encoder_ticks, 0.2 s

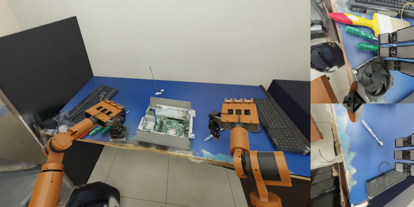R joints 109 -98 -102 -112 -48 55 15, 532 -326 144, -17 -4 -99, -25 97 1, 107, tips -130 -33 146, -217 -156 117, -193 -187 114, -165 -213 102. L joints -99 -94 -96 98 -41 -42 -122, 620 222 48, -26 20 -94, 89 42 -16, 64, tips -130 51 136, -171 140 125, -131 154 127, -103 176 117. Torso joints 599. Base. Camera 82 -3 670, 78 0 -62, -1 -100 -1
3292,937,892,775,1497,2677,2215,107,-130,-33,146,-217,-156,117,-193,-187,114,-165,-213,102,923,978,952,3168,1581,1572,663,64,-130,51,136,-171,140,125,-131,154,127,-103,176,117,599,0,0,2048

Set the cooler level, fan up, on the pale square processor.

3292,937,892,775,1497,2677,2215,107,-130,-33,146,-216,-156,117,-192,-187,115,-165,-213,102,911,978,950,3195,1611,1534,631,62,-131,50,137,-171,140,125,-131,154,127,-103,176,117,599,0,0,2048
